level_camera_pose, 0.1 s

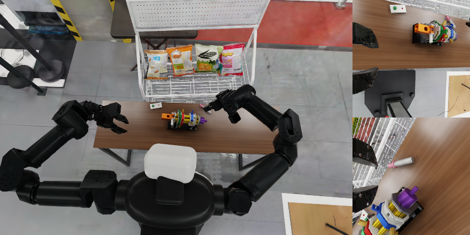R 176 1169 503, -33 91 25, -76 -10 -64, 37. L -264 1046 337, 47 88 -3, -4 -1 -100, 38. Camera 1327, -1 94 35, 100 1 0
R544792376467591525424490436037 L434761334547588497496499400038

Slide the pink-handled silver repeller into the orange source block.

R548800379469592525428495431038 L434762334547588497496499400038
